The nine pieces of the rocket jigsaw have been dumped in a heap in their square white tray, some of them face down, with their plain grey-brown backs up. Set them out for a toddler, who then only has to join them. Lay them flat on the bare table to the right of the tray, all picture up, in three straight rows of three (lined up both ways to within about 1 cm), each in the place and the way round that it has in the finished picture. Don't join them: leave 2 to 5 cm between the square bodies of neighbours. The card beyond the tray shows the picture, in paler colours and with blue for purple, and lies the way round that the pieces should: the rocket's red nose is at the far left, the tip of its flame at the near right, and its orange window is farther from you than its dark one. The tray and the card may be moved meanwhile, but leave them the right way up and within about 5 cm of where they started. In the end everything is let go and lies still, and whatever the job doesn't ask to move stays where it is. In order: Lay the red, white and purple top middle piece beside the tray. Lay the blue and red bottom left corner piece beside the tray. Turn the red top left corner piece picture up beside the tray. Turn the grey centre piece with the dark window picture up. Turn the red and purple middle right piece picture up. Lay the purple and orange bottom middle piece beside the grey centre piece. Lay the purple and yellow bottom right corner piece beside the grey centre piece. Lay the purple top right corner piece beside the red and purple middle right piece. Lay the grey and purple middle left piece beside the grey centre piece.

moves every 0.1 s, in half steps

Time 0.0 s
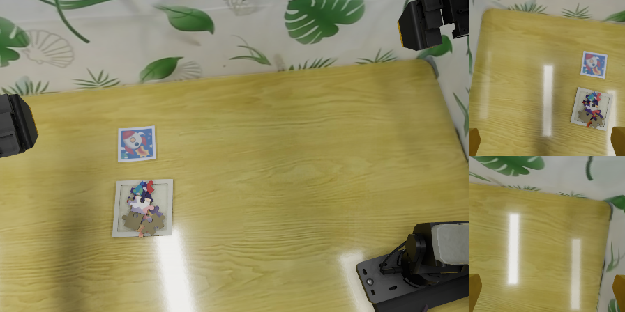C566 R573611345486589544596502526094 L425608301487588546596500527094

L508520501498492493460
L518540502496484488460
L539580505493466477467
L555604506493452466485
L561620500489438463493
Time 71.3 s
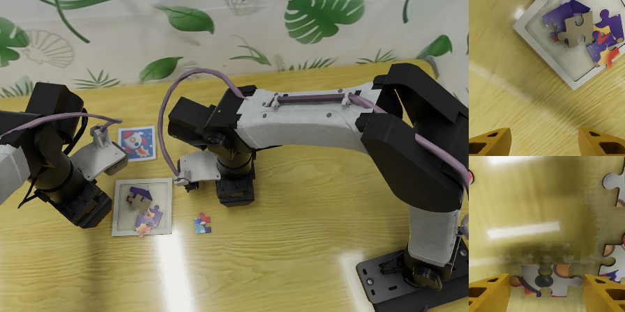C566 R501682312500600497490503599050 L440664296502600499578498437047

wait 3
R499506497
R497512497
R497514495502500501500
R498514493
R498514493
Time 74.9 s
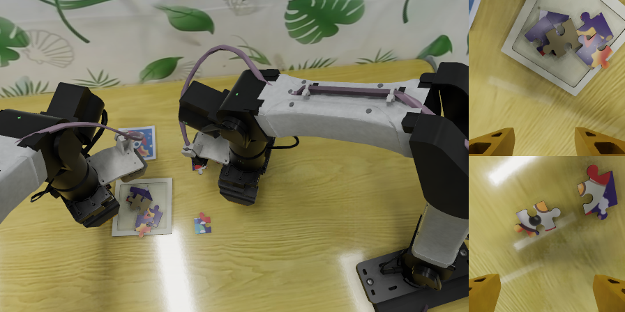C566 R508671312500600498536502593066 L444665298498600502555503417042

R562436523503606505500 L532526519506608521500
R552454515503584503500 L528530516503610522500
R541464510501564503500 L525532513502612524500
R521470507503538505500 L519538506499608527500
R511476506504522506500 L515544501497604528500
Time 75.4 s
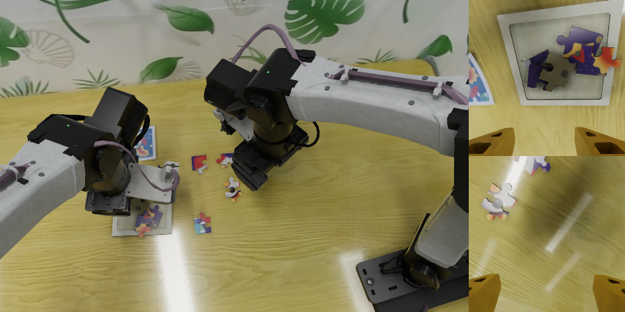C566 R516666314501600497572501569066 L452669304491599513489512401042

R507478504504512506500 L506540496496582524500
R505478504504506506500 L497534491496562520500
R503476505504504508500 L493538489496538513500
R503476505504504508500 L495548490495522509500
R503480505503502505500 L494550485494512506500
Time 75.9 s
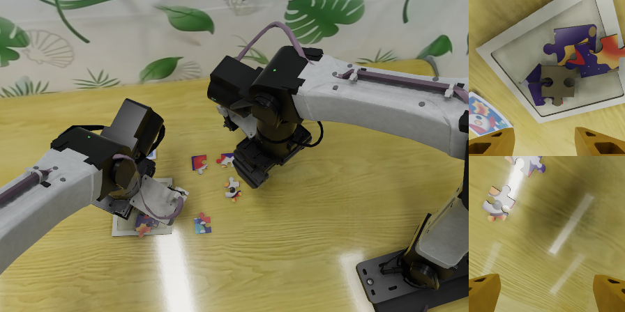C566 R517664315499600499574502567066 L454675305487598518458511410042

R501490503 L493546483494506506500
L495532484494504504500
R497498501 L494522485
R497498501 L492518485
L492516487
R497498501 L492516487
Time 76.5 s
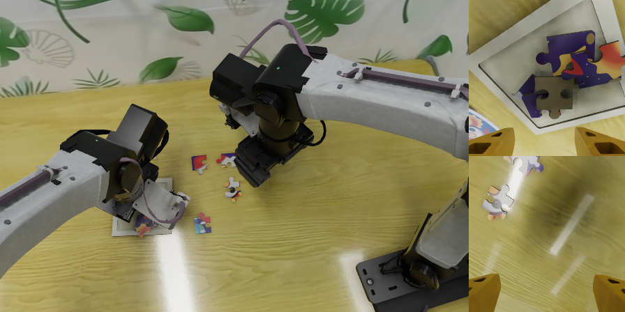C566 R517663315499600499575502566066 L454678305486598517456509411042

R497498501 L494516487
R497498501 L494512487
R497498501 L496508492
R497498501 L499504497
R497498501
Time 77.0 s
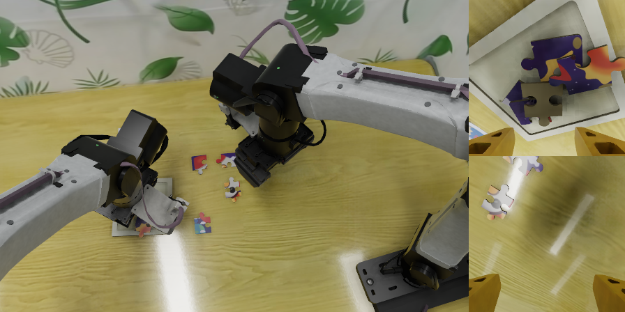C566 R517663315499600499575502566066 L453679303485598515455507411042

R497498501
R497498501
R497498501
R497498501
R497498501
hold
R497498501
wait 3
L504506499504498501500
L507512498506498502500
L506514494506498502500
L503516492
L502516494
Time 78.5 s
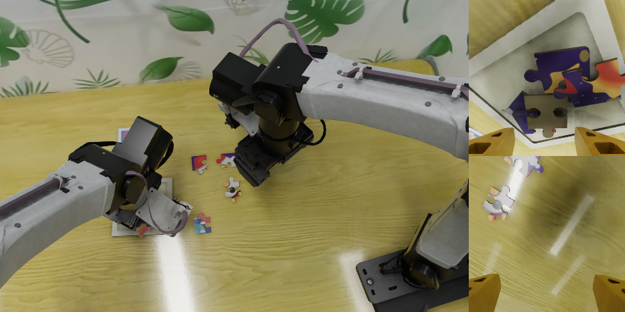C566 R517663315499600499575502566066 L454682304485597519454510412042

L501512496
L501512496
L501510498
L499510496
L499508496
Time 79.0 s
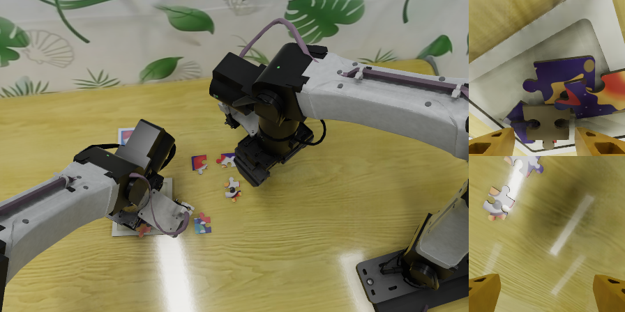C566 R517663315499600499575502566066 L455684304485597519454510412042

L499504496
L499502497
L499502497
hold
hold
hold
